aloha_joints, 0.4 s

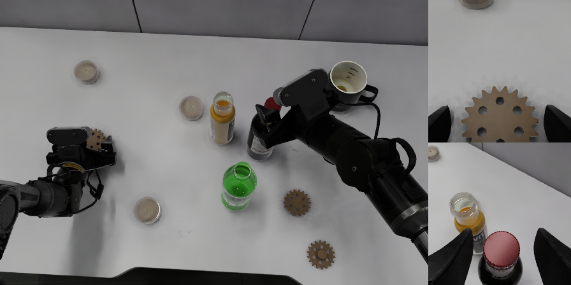R joints 26 92 -66 25 20 -33, 401 -85 245, 64 49 -60, 60 -80 -1, 50. L joints -5 115 -31 -10 -41 2, 387 302 14, 76 5 -65, 7 -100 0, 77. Camera 96 -1 865, 34 2 -94, 7 -100 0
[-0.093, 2.014, -0.535, -0.168, -0.722, 0.036, 0.78, 0.455, 1.607, -1.154, 0.440, 0.345, -0.572, 0.50]

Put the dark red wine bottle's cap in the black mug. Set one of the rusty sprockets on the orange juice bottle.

[-0.092, 2.014, -0.540, -0.161, -0.722, 0.028, 0.78, 0.455, 1.607, -1.149, 0.445, 0.338, -0.575, 0.50]
